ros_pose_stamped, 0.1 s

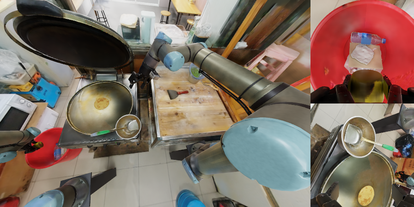R 475 -26 1016, -20 52 -83, -29 78 56, 87. L 400 906 464, 1 -1 -100, 94 35 1, 55. Camera 90 -1 1506, 45 -21 -87, -24 -96 11
right_pose: {position: {x: 0.4746, y: -0.0255, z: 1.0159}, orientation: {x: 0.170, y: -0.941, z: -0.288, w: 0.056}}
right_gripper: {position: 0.0871}
left_pose: {position: {x: 0.3997, y: 0.9058, z: 0.4643}, orientation: {x: 0.571, y: 0.821, z: 0.000, w: 0.007}}
left_gripper: {position: 0.0546}

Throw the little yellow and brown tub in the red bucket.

right_pose: {position: {x: 0.4745, y: -0.0255, z: 1.0159}, orientation: {x: 0.170, y: -0.941, z: -0.287, w: 0.057}}
right_gripper: {position: 0.0876}
left_pose: {position: {x: 0.3979, y: 0.9064, z: 0.3859}, orientation: {x: 0.570, y: 0.822, z: -0.001, w: 0.000}}
left_gripper: {position: 0.0148}
